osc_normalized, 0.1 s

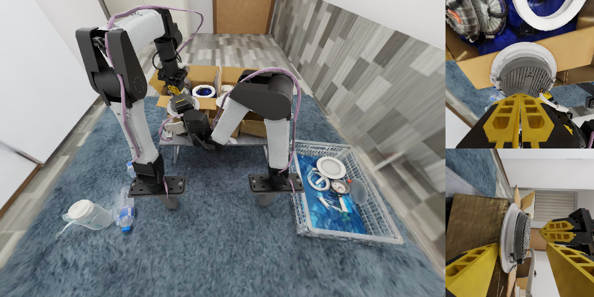R 263 141 394, 89 45 -5, 2 7 100, 72. L 334 163 445, 5 -3 -100, -29 -96 1, 0. Camera -248 -3 799, 61 -3 -79, -3 -100 2

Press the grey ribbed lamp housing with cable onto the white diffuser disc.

[0.004, 0.001, 0.000, -0.002, 0.002, -0.009, -0.53, 0.000, 0.000, 0.000, 0.000, 0.000, 0.000, 1.00]
